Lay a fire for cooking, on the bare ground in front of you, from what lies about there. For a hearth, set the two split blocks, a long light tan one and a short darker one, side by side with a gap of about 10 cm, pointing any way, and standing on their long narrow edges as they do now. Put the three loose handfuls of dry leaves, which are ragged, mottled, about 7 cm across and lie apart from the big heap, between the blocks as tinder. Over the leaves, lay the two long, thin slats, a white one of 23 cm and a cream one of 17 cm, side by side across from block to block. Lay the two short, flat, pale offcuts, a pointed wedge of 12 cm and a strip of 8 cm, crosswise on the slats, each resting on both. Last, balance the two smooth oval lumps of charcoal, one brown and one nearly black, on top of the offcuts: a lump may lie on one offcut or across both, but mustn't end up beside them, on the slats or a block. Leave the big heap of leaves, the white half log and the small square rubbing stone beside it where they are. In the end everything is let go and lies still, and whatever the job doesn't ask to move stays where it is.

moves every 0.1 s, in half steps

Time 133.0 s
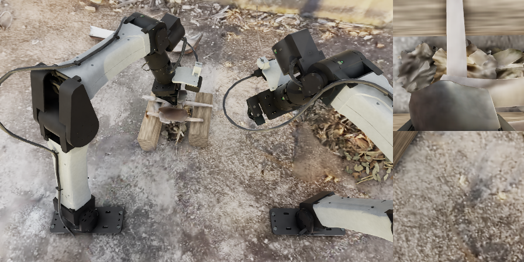C562 R543631334483592535591500542097 L481650356523597496485500401046

L502498499500500497508
hold
hold
L502504499
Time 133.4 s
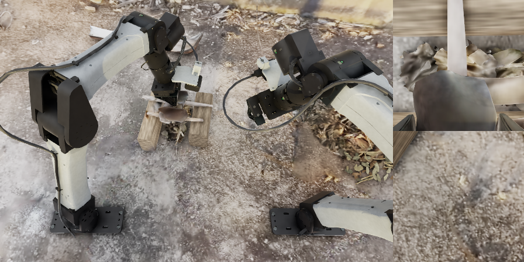C562 R543631334483592535591500542097 L481649356523597497485500401052

L502506499
L503506497
L503482497
L502456499
L502428499
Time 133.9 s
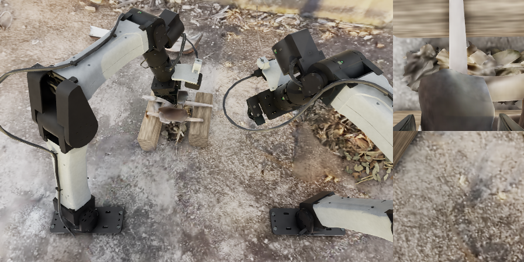C562 R543631334483592535591500542097 L482645357524597499485502401052

L500414497
L482404481497478484505
L464402467494458468505
L427426444488440452524
